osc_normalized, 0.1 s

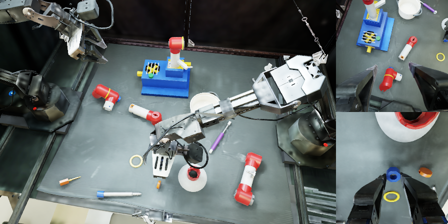R -158 11 33, 0 1 -100, -100 0 0, 25. L 84 230 265, 20 -59 -78, -95 -32 0, 59. Camera -426 -59 777, 53 9 -84, 15 -99 -2

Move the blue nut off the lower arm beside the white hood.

[0.002, 0.001, -0.010, 0.000, 0.000, 0.000, 1.00, 0.000, 0.000, 0.000, 0.000, 0.000, 0.000, -0.89]
